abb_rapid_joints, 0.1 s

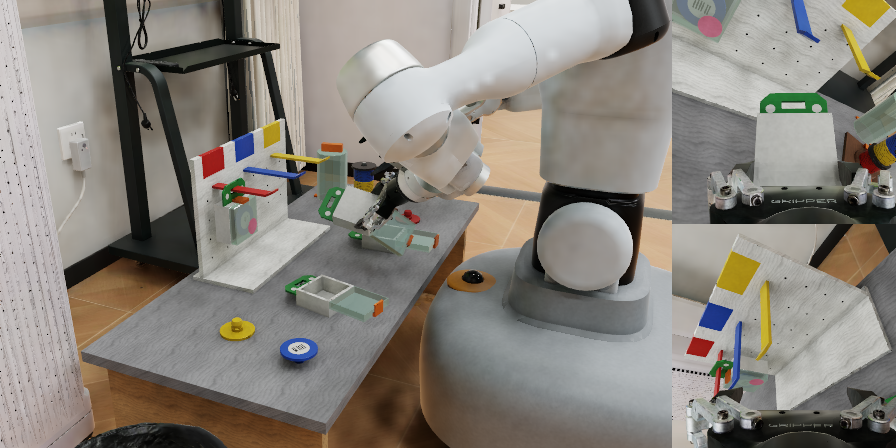R joints -73 34 12 116 120 -18 15, 469 -143 449, 65 62 -44, -9 -51 -86, 97. L joints -2 -36 88 -126 -108 -32 -34, 408 24 398, 68 -48 -56, -9 -81 58, 76. Camera -23 1165 877, 36 -85 -38, -92 -39 0
T_ROB_R: MoveAbsJ [-72.9,33.8,12.5,116.0,119.6,-18.5,15.2], vmax, fine, tool0;
T_ROB_R: g_MoveTo 97.1;
T_ROB_L: MoveAbsJ [-1.6,-36.3,87.9,-125.8,-107.9,-31.8,-34.2], vmax, fine, tool0;
T_ROB_L: g_MoveTo 76.0;

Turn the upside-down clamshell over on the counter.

T_ROB_R: MoveAbsJ [-75.8,39.2,10.2,115.6,125.0,-18.1,12.7], vmax, fine, tool0;
T_ROB_R: g_MoveTo 98.1;
T_ROB_L: MoveAbsJ [3.2,-30.2,81.9,-123.6,-119.0,-27.3,-18.0], vmax, fine, tool0;
T_ROB_L: g_MoveTo 62.4;
